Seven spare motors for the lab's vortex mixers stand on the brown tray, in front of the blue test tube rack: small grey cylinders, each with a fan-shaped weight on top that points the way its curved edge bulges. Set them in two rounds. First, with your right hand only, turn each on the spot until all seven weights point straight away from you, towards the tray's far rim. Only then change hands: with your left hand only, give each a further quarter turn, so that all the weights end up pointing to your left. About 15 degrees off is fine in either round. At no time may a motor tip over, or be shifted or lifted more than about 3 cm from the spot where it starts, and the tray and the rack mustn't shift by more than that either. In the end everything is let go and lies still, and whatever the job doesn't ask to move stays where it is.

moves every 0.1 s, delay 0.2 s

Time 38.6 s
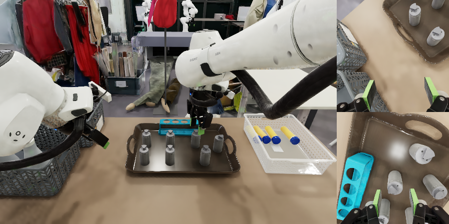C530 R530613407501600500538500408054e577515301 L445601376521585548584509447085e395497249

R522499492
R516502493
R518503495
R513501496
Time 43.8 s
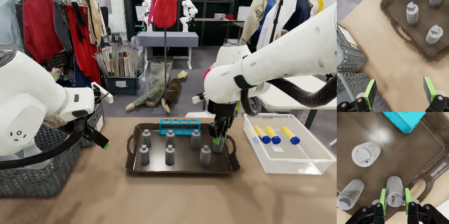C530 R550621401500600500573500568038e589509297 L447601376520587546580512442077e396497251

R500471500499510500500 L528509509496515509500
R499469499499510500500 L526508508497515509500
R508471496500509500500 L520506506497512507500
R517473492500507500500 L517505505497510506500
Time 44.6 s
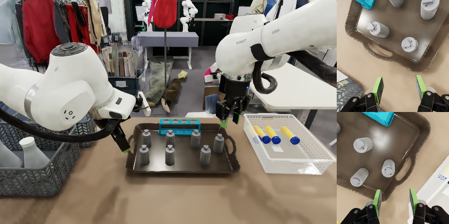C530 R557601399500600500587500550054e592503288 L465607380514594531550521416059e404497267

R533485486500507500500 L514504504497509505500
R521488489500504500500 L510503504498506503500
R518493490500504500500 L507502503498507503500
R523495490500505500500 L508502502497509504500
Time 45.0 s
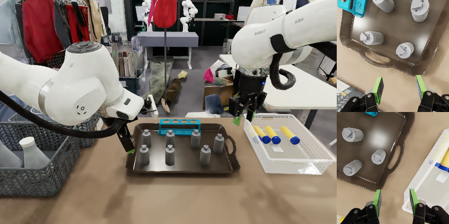C530 R567595394500600500590500543054e596500281 L469608381512595528539521410059e406498271

R534489486500507500500 L512503503497510504500
R521491489500504500500 L509503503498506503500
R519495490500505500500 L507503502498507503500
R525495490500507499500 L508502502497510504500
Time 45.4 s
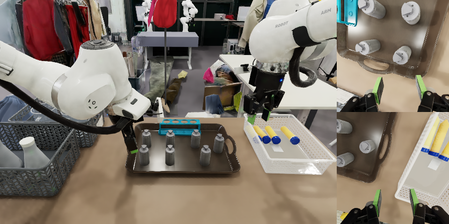C530 R577592390499600500593500536054e599497275 L472610382510597523527520406059e409499275

R531492488500507500500 L510502503496510504500
R528491486500507500500 L510503503496512504500
R524495488500507500500 L509502502496513504500
R520497491500506499500 L508501501496509503500
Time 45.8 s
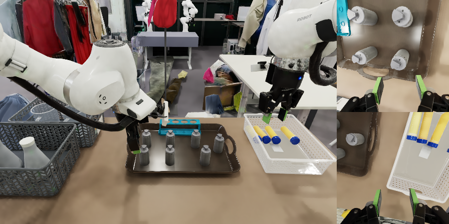C530 R587588385499600500596501527054e601496269 L475611383507598518512517402059e411501279

R516497493500506499500 L506502502496509502500
R514498494500506499500 L506501501496510502500
R516497494500506500500 L505501501497509502500
R511498495500504500500 L504500501498506502500
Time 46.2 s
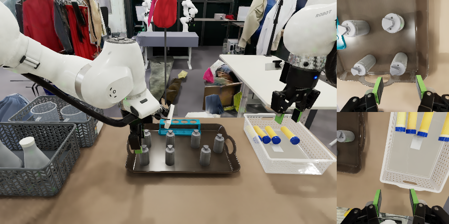C530 R594587381499600500598501518054e603495264 L478612383505599512496512401059e414503283

R506499496500504500500 L502501501498506502500
R506500497500505499500 L502501501497507502500
R508499497500505499500 L503501502497507502500
R508499497500504499500 L503500501497507502500
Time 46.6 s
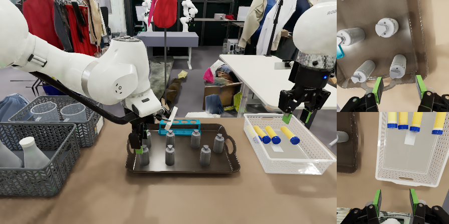C530 R599586380499600500599501511054e604495262 L480612383503600508485508401059e415504285

R505500498500503500500 L502500500498505501500
R505500498500506500500 L501500501497509501500
R505499498500509500500 L501500501495515502500
R504500498499506500500 L502500501495509502500
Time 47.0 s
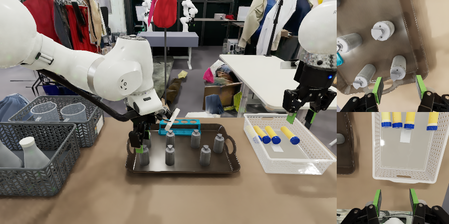C530 R601585379499600500600501505054e604495261 L480612384501600504475505403059e416505288

L502499501
hold
R500500502
R500500502
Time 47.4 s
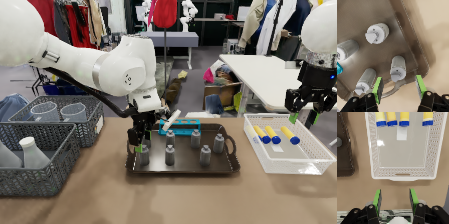C530 R602585378499600500600501499054e604495260 L481613384499600500465499406059e417507290

hold
hold
hold
hold
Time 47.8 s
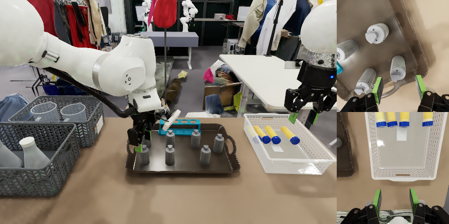C530 R602585378499600500600501498054e604495261 L481612384499600500465499406059e417507290

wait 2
L500508500
L500515501
L501518502501500499500
L501514503
L500509501
L500508501
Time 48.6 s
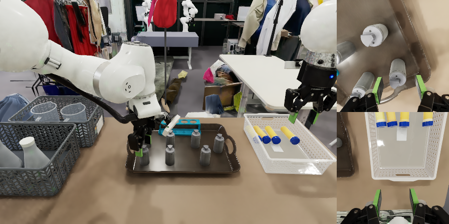C530 R602585378499600500600501498054e604495261 L481618384500600500465500406059e418507291

L500509502
L500507502
L500505502500501500460
L500504502500501500460
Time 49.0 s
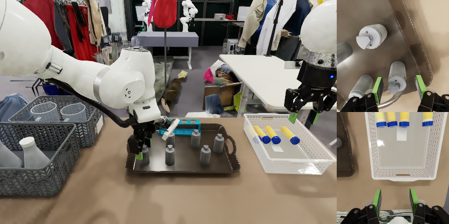C530 R602585378499600500600501498054e604495261 L481621384501600500466500406059e418508292

L500503502500500500460
L500502501500500500460
L501499501500500500464
L501497500500500500466
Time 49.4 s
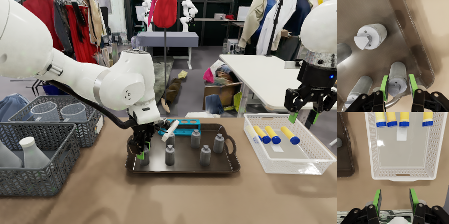C530 R602585378499600500600501498054e604495261 L480622384501600500465500406035e418508293

L501497500500478500466
L500498500500455501466
L500499500500449502490
L501499500500449501490
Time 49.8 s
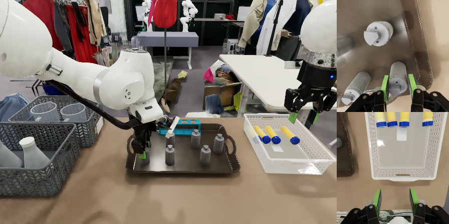C530 R602585378499600500600501498054e604495261 L480621384501600500488500401034e418508292

L500499502500448500490
L500500502500448501490
L501500501500449501490
L502500501500449501490
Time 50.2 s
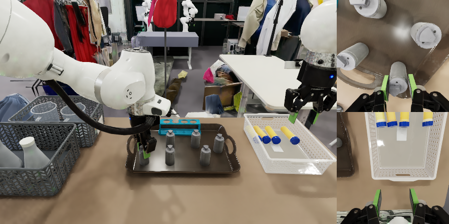C530 R602585378499600500600501498054e604495261 L480621384500600500562500422034e420508291

L500500501500471501490
L501500501500494501490
L501499501
L500499502
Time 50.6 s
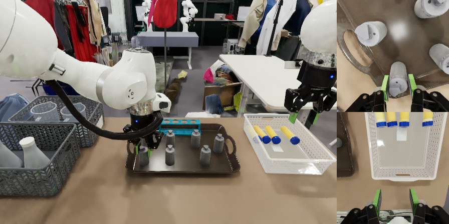C530 R602585378499600500600501498054e604495261 L480621384500600500594500466034e421508291

L500500502
hold
hold
hold
hold
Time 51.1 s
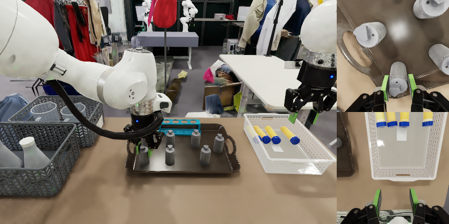C530 R602585378499600500600501498054e604495261 L481621384499600500594501465034e422508291

hold
hold
L500500500500500500520
L500501500500500500520
L500491500500508500520
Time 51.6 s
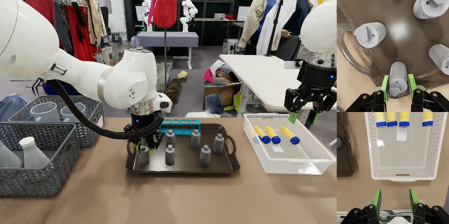C530 R602585378499600500600501498054e604495261 L481621384499600500594501465034e422508291

L500481500500517500512
L501476499500519499500
L502480498500519499500
L513491499500519500500
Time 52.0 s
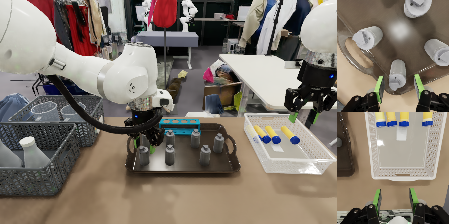C530 R602585378499600500600501498054e604495261 L481616385499600500587501450054e421508291

L524495499499519500500
L528499500499519500500
L524502502500519500500
L519502501500519500500
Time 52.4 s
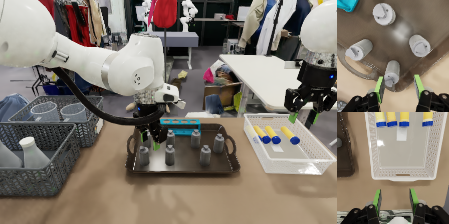C530 R602585378499600500600501498054e604495261 L488612384500600500569500427054e421508290

L518501500500519500500
L510500501500511500500
L509501501500511500500
L509501500500514500500
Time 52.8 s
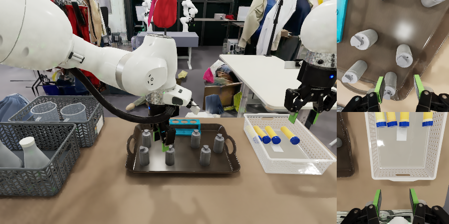C530 R602585378499600500600501498054e604495261 L496612384500600501547501412054e425511293

L510501500499511500500
L507502501499510500500
L506501501500513500500
L507501500500513499500
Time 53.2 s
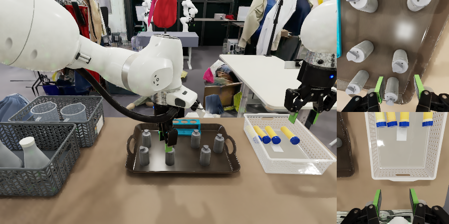C530 R602585378499600500600501498054e604495261 L499612384500600500531500405054e426512294

L507501500500515499500
L507502501500518499500
L506502500500519500500
L504501500500519500500
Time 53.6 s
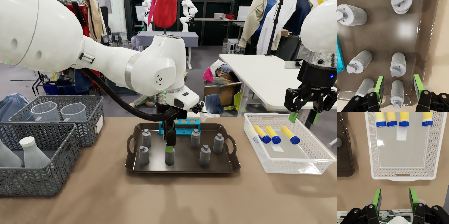C530 R602585378499600500600501498054e604495261 L502613384500600500510500400054e427513296

L501501501499511500500
hold
hold
hold
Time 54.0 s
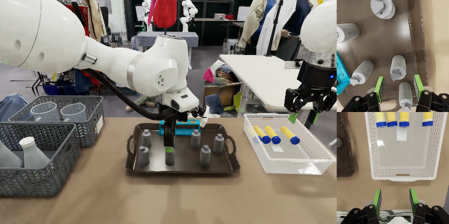C530 R602585378499600500600501498054e604495261 L503613384500600500489500401054e427513297

hold
hold
L500508499
L500514499
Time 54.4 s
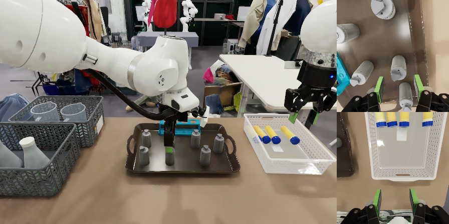C530 R602585378499600500600501498054e604495261 L503613385500600500489500401054e427514297

L501517500
L501512501
L500508501
L500507501
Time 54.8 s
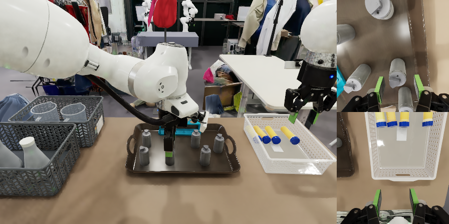C530 R602585378499600500600501498054e604495261 L503618384500600499489499401054e428515298

L500508501
L500506501
L500504501501499500460
L500503501501499500460
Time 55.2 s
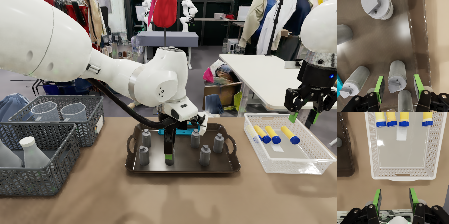C530 R602585378499600500600501498054e604495261 L503621384500600499489499401054e428515299

L500501500501500500460
L500498500501500500460
L500498500501478500466
L499498500501455500466
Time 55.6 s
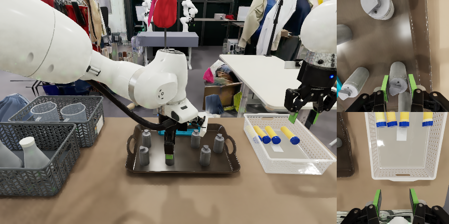C530 R602585378499600500600501498054e604495261 L503622384500600500490500401034e428515299

L500499500501448500466
L501499499500449500490
L500499500500449500490
L500499500500449501490
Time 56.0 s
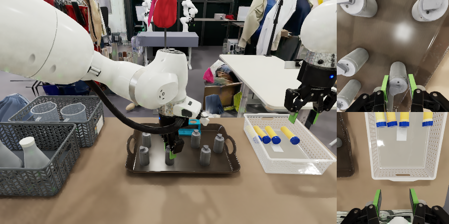C530 R602585378499600500600501498054e604495261 L503621384501600500551500414034e430515297

L501499500500449501490
L501499501500449501490
L500499501501471500490
L500499500501493500490
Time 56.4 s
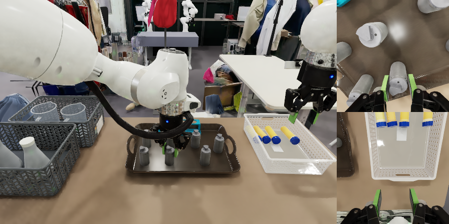C530 R602585378499600500600501498054e604495261 L503621384500600500597500474034e432515296

hold
hold
hold
hold
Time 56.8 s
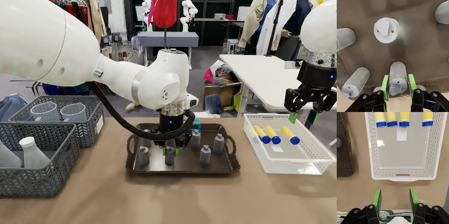C530 R602585378499600500600501498054e604495261 L503621384500600500599500490034e433516295

hold
hold
hold
hold
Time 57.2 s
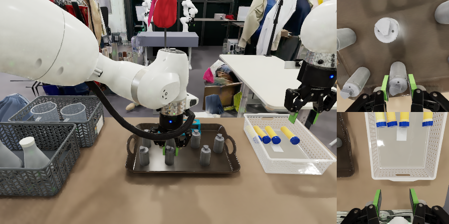C530 R602585378499600500600501498054e604495261 L503621384500600501599500490034e432515295

L500500500500500500520
L500501500500500500520
L500491500500509500520
L500481500500517501512
L502476500499520501500
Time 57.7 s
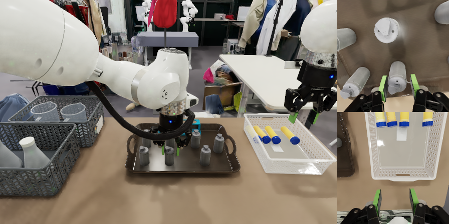C530 R602585378499600500600501498054e604495261 L503621384500600501599500487046e432515295

L504481500499520501500
L518491501499519500500
L529497501500519500500
L534501502500520501500
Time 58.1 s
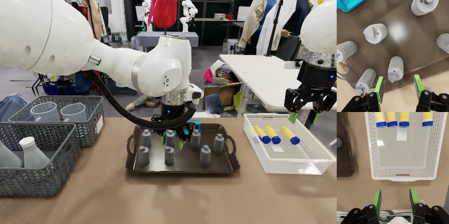C530 R602585378499600500600501498054e604495261 L505612384500600501592500460054e432514294

L529502503500520501500
L525501503499520501500
L524501502499519501500
L522502502499519501500
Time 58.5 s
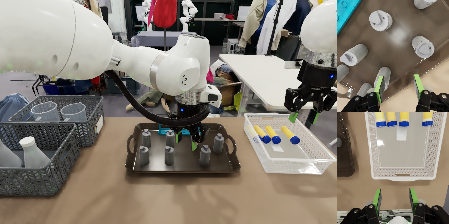C530 R602585378499600500600501498054e604495261 L518612384500600501576501435054e437520298

L520502502500519500500
L510501502500511500500
L508501502500511500500
L509501502499515501500
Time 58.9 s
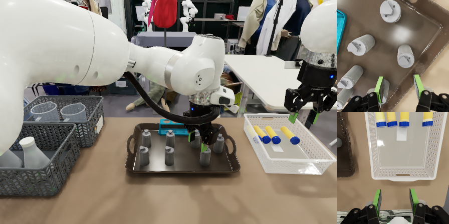C530 R602585378499600500600501498054e604495261 L527612384500600501556500417054e441525301

L510501501499512501500
L508502502500511501500
L506501502500512500500
L507501501500512500500
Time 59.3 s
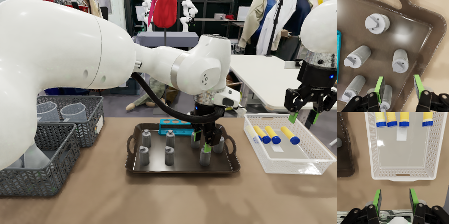C530 R602585378499600500600501498054e604495261 L530612384500600500540500408054e443528303

L506503502499516500500
L507503502499519500500
L505502502499519500500
L503501502500519501500
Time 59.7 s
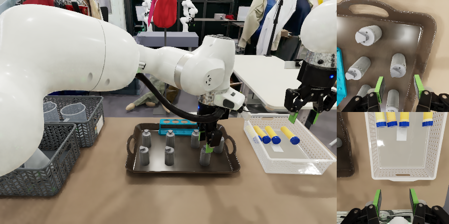C530 R602585378499600500600501498054e604495261 L533613384500600500519500402054e444530304

L500501501500511501500
hold
L499501501
hold
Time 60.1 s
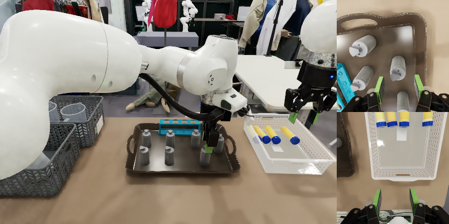C530 R602585378499600500600501498054e604495261 L534613384500600500499500400054e445532305

hold
L499501501
hold
hold
hold
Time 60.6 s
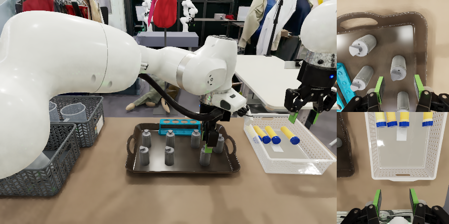C530 R602585378499600500600501498054e604495261 L534613384499600500499500400054e445532305

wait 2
L500508501
L500515501
L501517501
L501512500
L500507500
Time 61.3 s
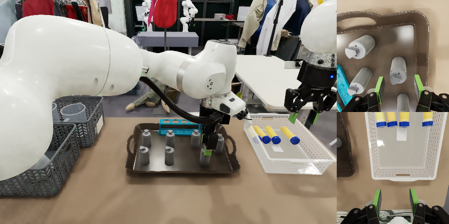C530 R602585378499600500600501498054e604495261 L534617384499600500499500400054e445533306

L500508500
L500508500
L500506500
L499503501500500499460
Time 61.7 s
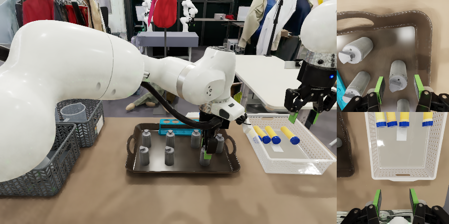C530 R602585378499600500600501498054e604495261 L534620384499600500499500400054e445534306

L499503501500500499460
L500501500500500499460
L501498498500501499460
L501497499500478500466
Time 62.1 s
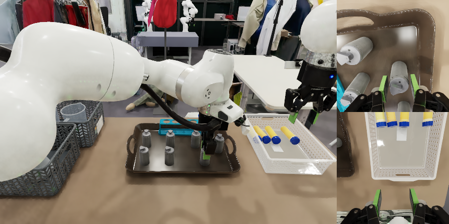C530 R602585378499600500600501498054e604495261 L534622385500600500499500400037e445534306

L499497500500455500466
L500498499501448501466
L501499498501449500490
L500498499501449500490
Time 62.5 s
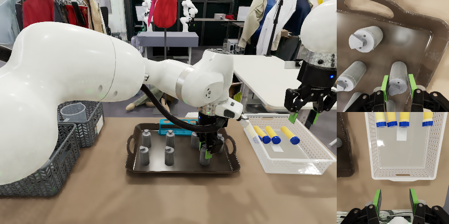C530 R602585378499600500600501498054e604495261 L534622385500600500541500409034e446534305

L500498500500449499490
L500498500500448500490
L500498500500449500490
L500499500500471500490
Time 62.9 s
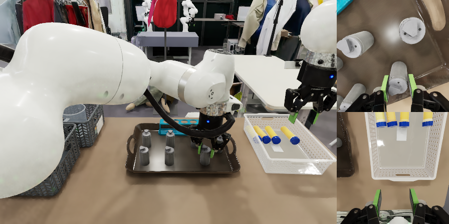C530 R602585378499600500600501498054e604495261 L534622384500600500594500465034e448534303

L501499500500493500490
hold
hold
hold
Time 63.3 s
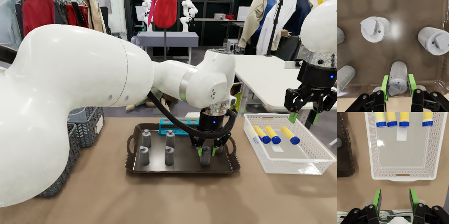C530 R602585378499600500600501498054e604495261 L534622384499600500600501499034e450535302

hold
L500500500500500500519
L500500499500500500519
L500489500500509498519
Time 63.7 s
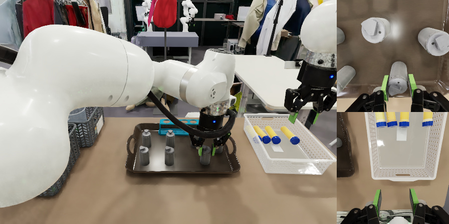C530 R602585378499600500600501498054e604495261 L534621384499600500600501499034e450534302

L500478500500517496512
L500474501500519495500
L501480501500518496500
L508492508501518496500
